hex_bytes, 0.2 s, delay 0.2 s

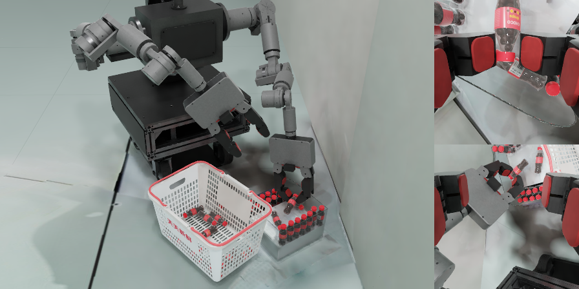R 120 912 1354, 57 81 15, -79 59 -16, 106. L 325 1261 1431, 12 97 -19, -81 21 55, 6. Camera 1317, 0 56 83, 100 0 0

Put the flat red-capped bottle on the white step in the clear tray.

80080080080080080000681E7E88707E98087F5FE8
